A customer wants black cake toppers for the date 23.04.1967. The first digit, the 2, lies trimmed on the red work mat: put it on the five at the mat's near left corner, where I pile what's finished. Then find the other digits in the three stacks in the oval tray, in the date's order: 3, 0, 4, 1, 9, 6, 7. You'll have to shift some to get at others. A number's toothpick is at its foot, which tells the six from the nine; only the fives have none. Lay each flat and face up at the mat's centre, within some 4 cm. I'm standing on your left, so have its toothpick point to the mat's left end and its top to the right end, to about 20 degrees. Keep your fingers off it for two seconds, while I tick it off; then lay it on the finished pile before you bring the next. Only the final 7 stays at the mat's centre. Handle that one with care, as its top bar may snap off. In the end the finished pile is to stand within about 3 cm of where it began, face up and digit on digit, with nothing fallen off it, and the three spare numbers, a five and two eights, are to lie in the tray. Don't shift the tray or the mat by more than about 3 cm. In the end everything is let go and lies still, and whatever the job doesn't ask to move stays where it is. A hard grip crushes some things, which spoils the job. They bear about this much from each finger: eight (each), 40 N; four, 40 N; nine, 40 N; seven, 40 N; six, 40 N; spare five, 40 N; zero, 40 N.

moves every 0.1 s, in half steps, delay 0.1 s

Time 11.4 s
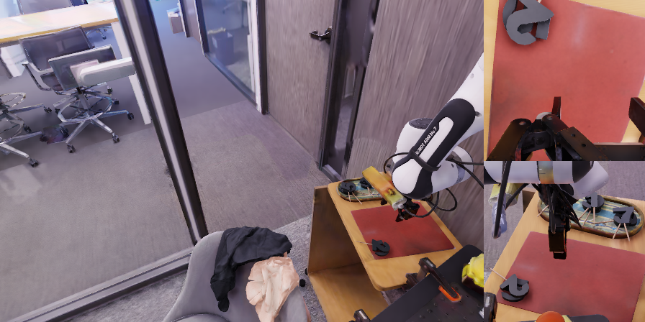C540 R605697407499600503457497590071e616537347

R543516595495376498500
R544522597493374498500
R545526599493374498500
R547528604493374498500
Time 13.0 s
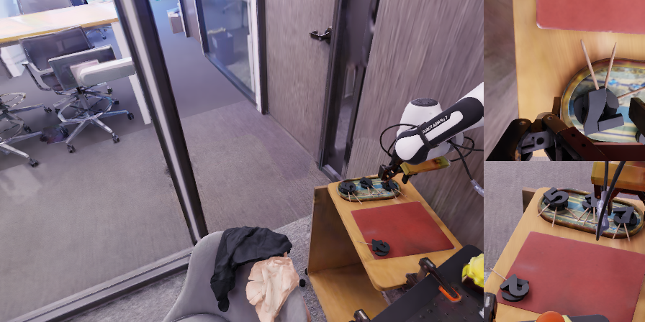C540 R623706442499600502401499485071e636561356

R492510501495494498500
R492508501
R496506501
R502504499
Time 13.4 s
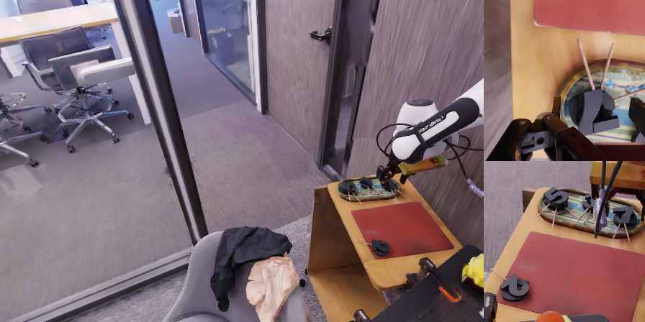C540 R621707442500600500402500482071e635562357

R506502498
R506500498
hold
hold
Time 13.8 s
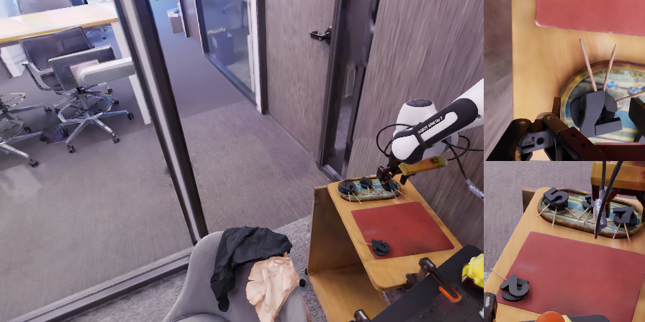C540 R622707442500600500402500482071e635562358

hold
hold
hold
hold
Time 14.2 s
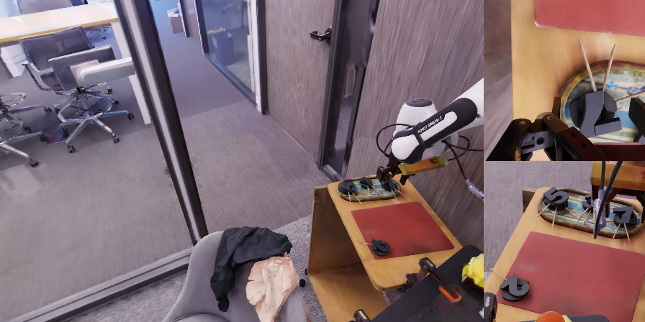C540 R622707442500600500402500482071e635562358

hold
R500498500500500500460
R500498500500500500460
R500498500500500500460
R500496500500500500460
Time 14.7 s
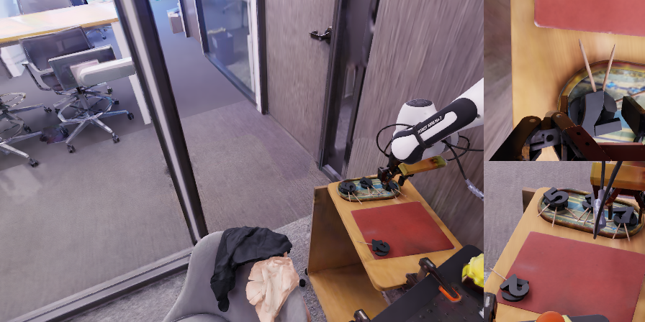C540 R622707442500600500402500483043e635562358

R500498500500500500460
R500498500500500500462
R500498500500500500472
R499498498500500500482
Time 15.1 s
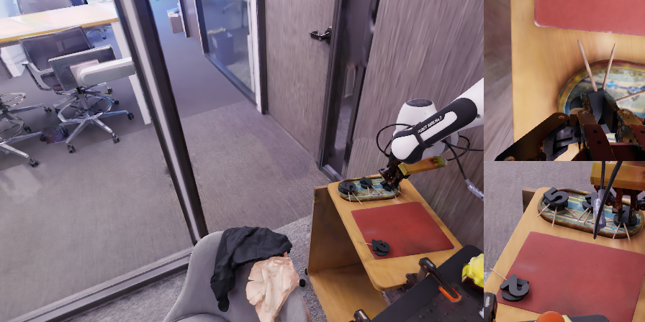C540 R622707442500600500402500483018e635562358

R501486497500500500483
R501474497500500500483
R507460477500506500490
R514450455500512500490
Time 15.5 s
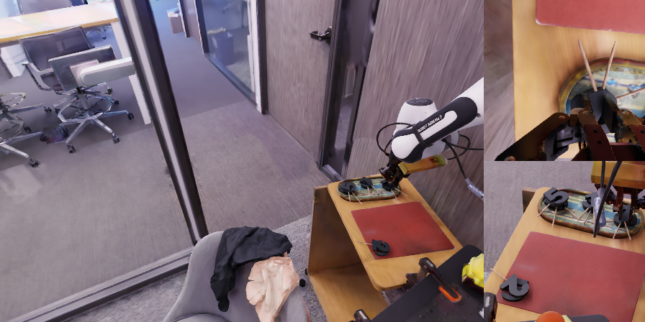C540 R622705443500600500401500484018e635559356

R523456414498528501490
R535464382498544501490
R541484361500556500490
R541498350503562501490
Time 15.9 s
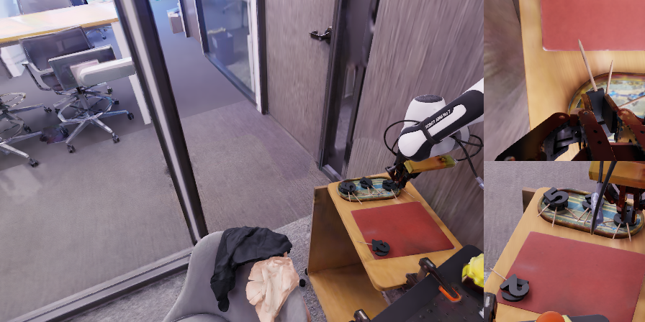C540 R627702433501600499400501498018e635553353

R529516365503552501490
R519528383503542503490
R504532420503528503490
R496534451503516501490
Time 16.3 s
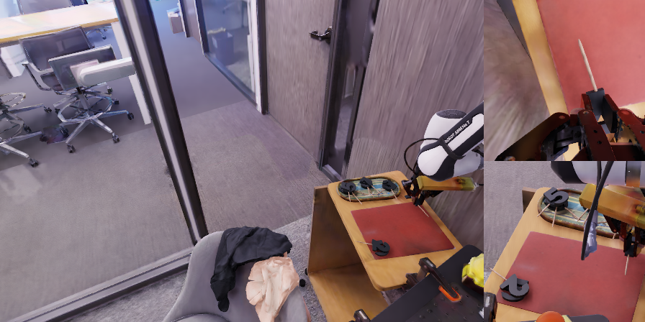C540 R634706416500600499402500520018e635548350

R488528477503510501490
R482526491503506501490
R482522496
R484518497
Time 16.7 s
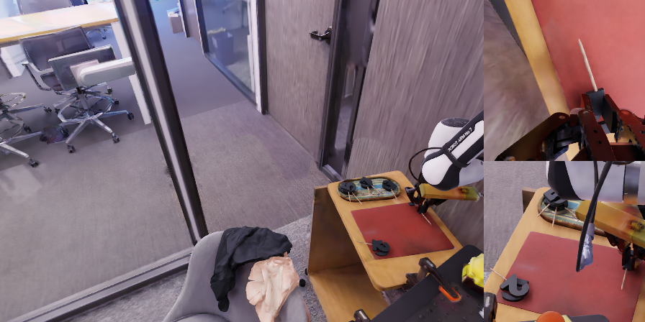C540 R634709413501600498402501522018e635549350

R487516498
R487514500
R487512500
R489512499
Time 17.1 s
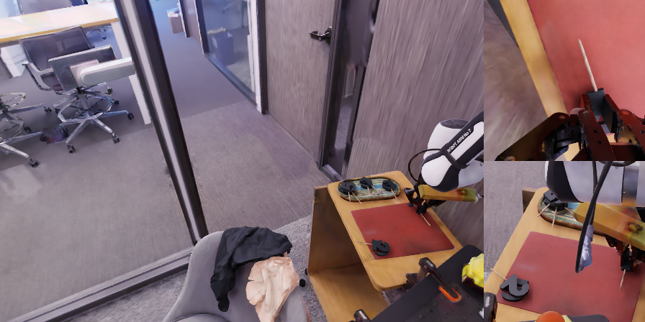C540 R633709413500600499403500523018e635549351

R493508498
R496504499
hold
hold
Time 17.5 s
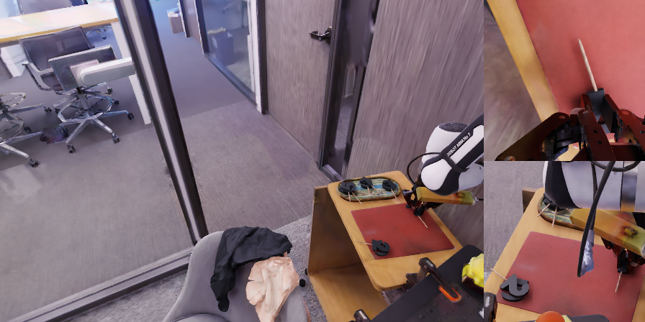C540 R632711413500600500403500524017e635550351

hold
hold
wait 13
R499498498500500500540
R499500498500500500540
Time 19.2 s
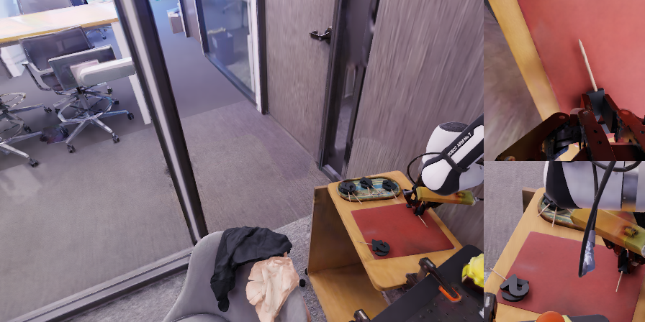C540 R632710413500600500403500524017e635550351

R499488498500500500540
R499478498500500500540
R492462513500498500539
R487450524498494501530
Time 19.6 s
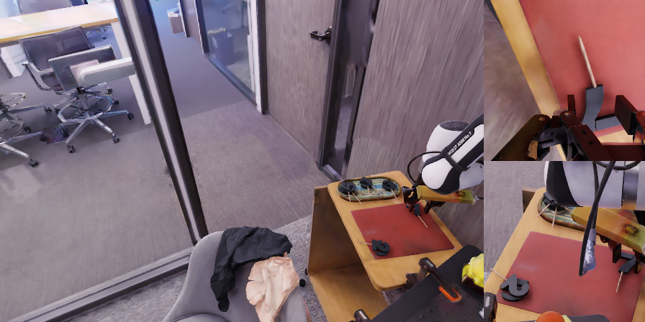C540 R632708416500600502403499524060e635549350

R474448547496486499521
R467452569496478499511
R458470599494468500500
R451490621494462500500
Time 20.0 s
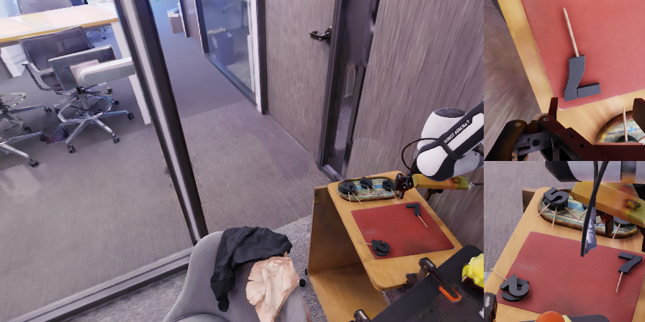C540 R628700424501600502401500515076e634548350

R451516621494466502500
R449544615494470502500
R459568584493480505500
R470580559493488505500
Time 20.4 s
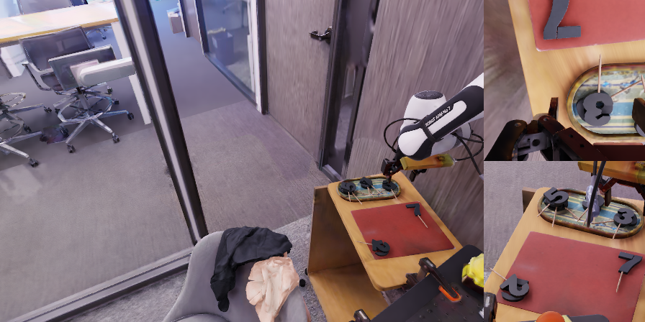C540 R622698441502600503400502500076e632553354

R482576534493494505500
R489566518493496505500
R495548510494496502500
R496534506494496500500
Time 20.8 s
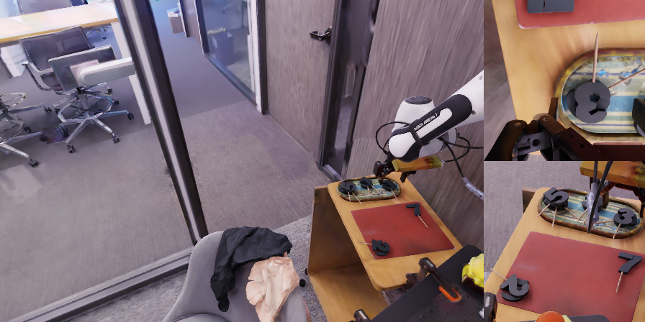C540 R620706444500600502400500498076e632560358

R495524504494496500500
R494520502494496500500
R494520500494496500500
R493520498494498500500
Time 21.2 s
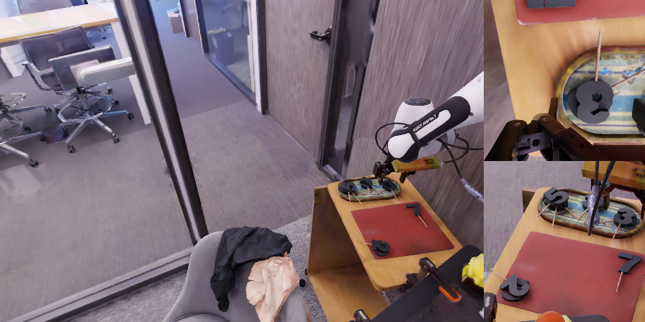C540 R621706445500600502400500498076e631562359

R494520500
R496514501
R499508503
hold
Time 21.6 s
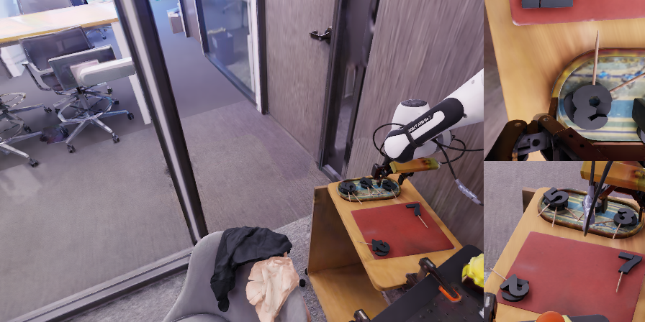C540 R619709445500600499400500497076e630564360

hold
R501496497
R501498497
R499498496
